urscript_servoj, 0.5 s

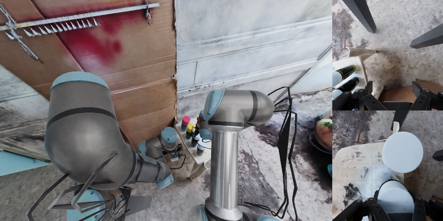R joints 90 -30 107 -161 -87 -32, 531 -154 181, -10 6 -99, -53 84 10, 65. L joints 31 -63 139 -166 -90 -79, 313 42 354, 0 0 -100, -34 94 0, 88. Camera 72 -10 1213, 56 12 -82, 11 -99 -7
servoj([1.5707, -0.5203, 1.8601, -2.8145, -1.5126, -0.5575]) # right
rq_move(67) # right
servoj([0.5410, -1.0912, 2.4245, -2.9048, -1.5735, -1.3730]) # left
rq_move(0) # left

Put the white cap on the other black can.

servoj([1.5709, -0.5124, 1.8549, -2.8189, -1.5125, -0.5580]) # right
rq_move(163) # right
